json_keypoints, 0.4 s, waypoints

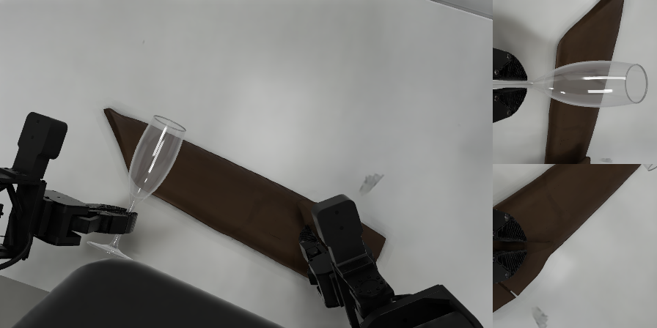R 229 -77 72, 37 32 -87, 64 -77 -1, 9. L 159 199 94, 21 -50 -84, -7 -86 50, 8. Camera 144 4 966, 17 6 -98, 31 -95 0
{"right": {"points": [184.9, -115.1, 177.1, 220.1, -65.7, 72.5, 238.8, -88.4, 72.2]}, "left": {"points": [132.9, 259.0, 194.1, 157.5, 186.6, 100.7, 159.5, 210.9, 86.6]}}

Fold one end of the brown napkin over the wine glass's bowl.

{"right": {"points": [184.9, -131.2, 205.0, 225.5, -85.6, 101.2, 238.1, -101.1, 101.3]}, "left": {"points": [132.8, 259.5, 193.7, 157.7, 190.6, 98.2, 159.1, 207.8, 88.1]}}
